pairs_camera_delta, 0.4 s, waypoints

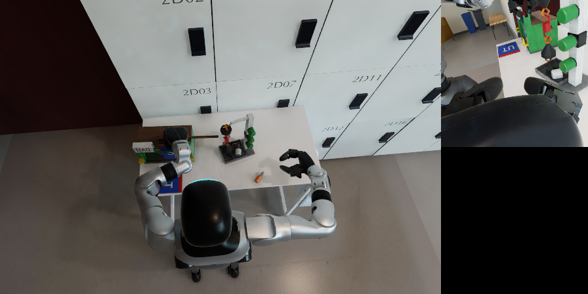R 236 64 1020, -97 7 24, 11 -75 65, 27, tips -15 68 127, -16 102 124, -50 44 58. L -167 -4 1065, -15 46 87, -4 -89 46, 4, tips 6 79 119, 8 89 125, 46 41 54. Camera 1085, -2 -46 -89

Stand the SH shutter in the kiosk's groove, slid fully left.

R: position x=+0 y=+0 z=+0 rotation rx=+0.2 ry=+0.0 rz=+0.0 grip=+7 thumb thumb_x=+0 thumb_y=+0 thumb_z=+0 index index_x=+0 index_y=+0 index_z=+0 middle middle_x=+0 middle_y=+0 middle_z=+0 | L: position x=+1 y=+2 z=+5 rotation rx=-0.3 ry=+0.4 rz=-0.2 grip=-4 index index_x=+0 index_y=+0 index_z=+0
